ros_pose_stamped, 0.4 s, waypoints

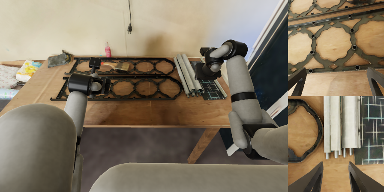R 610 -208 139, 48 4 -88, 6 -100 -1, 38. L 562 288 130, 74 13 -67, -2 -98 -21, 89. Base. Camera 64 58 579, 69 1 -72, 2 -100 0
right_pose: {position: {x: 0.6098, y: -0.2079, z: 0.1388}, orientation: {x: -0.969, y: -0.025, z: -0.247, w: 0.014}}
right_gripper: {position: 0.0377}
left_pose: {position: {x: 0.5621, y: 0.2884, z: 0.1298}, orientation: {x: -0.911, y: 0.049, z: -0.398, w: 0.092}}
left_gripper: {position: 0.0891}
base: {forward: 0.0000, left: 0.0000, turn_left: 0.000}

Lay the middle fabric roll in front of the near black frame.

right_pose: {position: {x: 0.6098, y: -0.2080, z: 0.1388}, orientation: {x: -0.968, y: -0.025, z: -0.247, w: 0.014}}
left_pose: {position: {x: 0.5622, y: 0.2883, z: 0.1298}, orientation: {x: -0.911, y: 0.049, z: -0.399, w: 0.092}}
base: {forward: 0.0201, left: 0.0003, turn_left: 0.000}
